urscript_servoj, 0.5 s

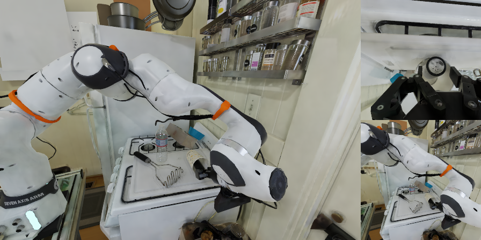R joints -9 50 -31 -86 68 82 -144, 602 -148 100, 9 84 -54, -99 12 2, 54. Camera 260 -544 507, 45 84 -32, 89 -46 5
servoj([-0.1638, 0.8734, -0.5406, -1.5093, 1.1813, 1.4378, -2.5089])
rq_move(97)

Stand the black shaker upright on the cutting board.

servoj([-0.1363, 0.8562, -0.5397, -1.5611, 1.1900, 1.4927, -2.5410])
